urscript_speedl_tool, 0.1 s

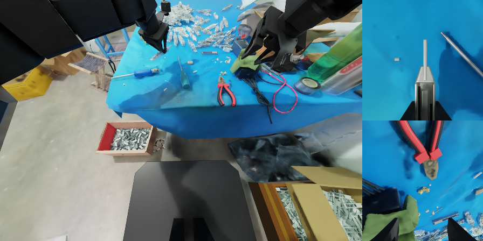R 208 177 310, -20 91 37, -94 -28 18, 44. L -83 235 480, 22 92 32, 82 0 -57, 17. Base. Camera 306, -1 88 48, 100 1 0

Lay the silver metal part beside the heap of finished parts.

speedl(in_tool([0.040, 0.046, 0.038, 0.29, 0.22, -0.36]), a=5) # right
rq_move(133) # right
speedl(in_tool([0.111, -0.075, 0.041, 0.01, 0.01, 0.03]), a=5) # left
rq_move(255) # left
set_base([0.000, 0.000, 0.00])
